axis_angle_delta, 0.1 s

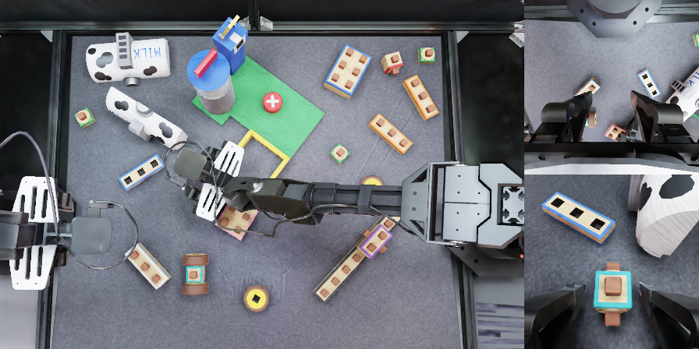R 108 136 18, 28 65 -71, 92 -39 0, 53. L -7 305 192, 0 -1 -100, 100 -1 0, 53. Camera 2 -9 844, 12 0 -99, 0 -100 0

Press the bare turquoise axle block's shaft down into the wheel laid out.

right position: 0.3 -0.1 0.0; gripper: 5.4
left gripper: 5.4
